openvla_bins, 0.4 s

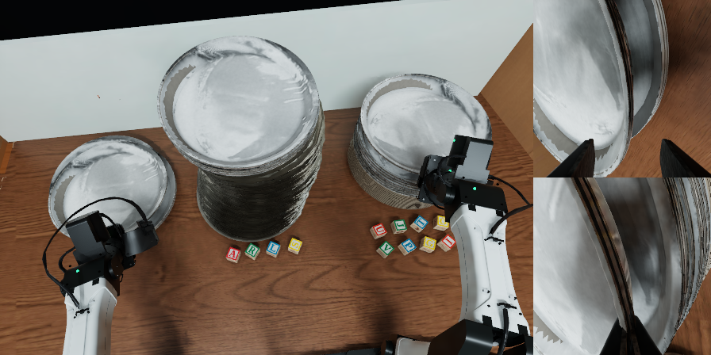R 373 -8 776, 13 -19 97, -17 96 21, 4. L -358 151 800, -27 -8 96, 33 93 17, 40. Camera 912, -2 -46 -89

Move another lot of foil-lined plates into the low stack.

128 129 129 128 128 128 0 128 128 128 128 128 128 111
